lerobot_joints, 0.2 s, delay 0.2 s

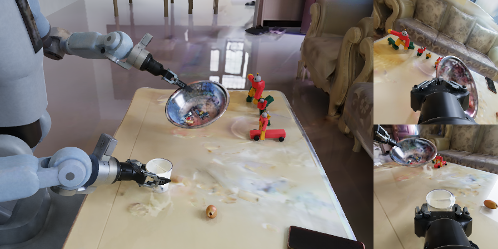R joints -82 63 27 116 12 -26 -22, 429 -137 45, 71 49 -50, 56 -83 0, 68. L joints 49 -40 -4 -120 -90 20 -44, 552 193 169, 83 -21 -52, 1 -92 38, 5. Camera 412 -946 656, 10 87 -48, 99 -11 0
{"right_j1.pos": -82.5, "right_j2.pos": 63.4, "right_j3.pos": 26.7, "right_j4.pos": 115.9, "right_j5.pos": 11.9, "right_j6.pos": -26.1, "right_j7.pos": -22.0, "right_grip.pos": 66, "left_j1.pos": 49.0, "left_j2.pos": -39.8, "left_j3.pos": -4.3, "left_j4.pos": -120.2, "left_j5.pos": -90.1, "left_j6.pos": 20.0, "left_j7.pos": -43.9, "left_grip.pos": 5}

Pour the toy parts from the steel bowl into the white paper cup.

{"right_j1.pos": -82.5, "right_j2.pos": 63.4, "right_j3.pos": 26.7, "right_j4.pos": 115.9, "right_j5.pos": 11.9, "right_j6.pos": -26.1, "right_j7.pos": -22.0, "right_grip.pos": 64, "left_j1.pos": 43.6, "left_j2.pos": -49.0, "left_j3.pos": 7.4, "left_j4.pos": -123.6, "left_j5.pos": -73.5, "left_j6.pos": 21.5, "left_j7.pos": -46.8, "left_grip.pos": 0}
